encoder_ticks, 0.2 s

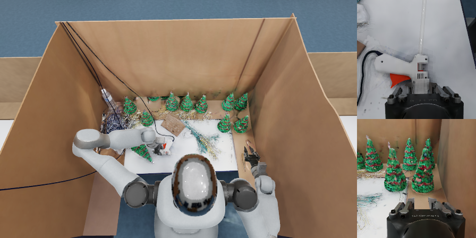R joints -125 67 65 128 35 -17 -13, 328 -410 125, 89 2 -46, 1 -100 -1, 31. L joints 148 36 -74 -113 -40 33 32, 333 176 19, -3 -21 -98, -99 10 1, 37. Camera -93 37 1354, 46 1 -89, -1 -100 -2
626,2805,2782,3502,2444,1856,1900,31,3733,2457,1202,758,1592,2426,2415,37

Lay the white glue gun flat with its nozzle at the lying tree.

626,2805,2782,3502,2444,1856,1900,32,3713,2472,1238,751,1550,2423,2367,0
